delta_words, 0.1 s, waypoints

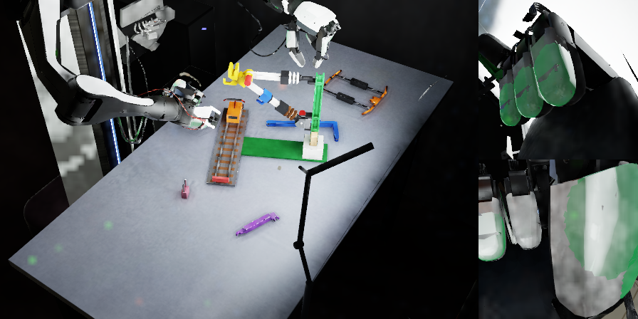R -113 1031 1218, 23 97 11, 44 0 -90, 26, tips 34 98 73, 35 47 77, 22 75 8, 38 73 -4, 53 71 -16. L 178 831 1205, -16 75 -65, 85 -22 -47, 24, tips 27 -98 78, 26 -48 80, 19 -74 16, 36 -73 4, 52 -73 -7. Camera 1044, 0 70 71, 100 0 0

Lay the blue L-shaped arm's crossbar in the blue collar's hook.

R right 1 down 1 near 2 cw 1 open 7t500500500i500502499 L left 2 down 1 tipaway 3 cw 4 tipleft 1 open 5t500501500i500499500
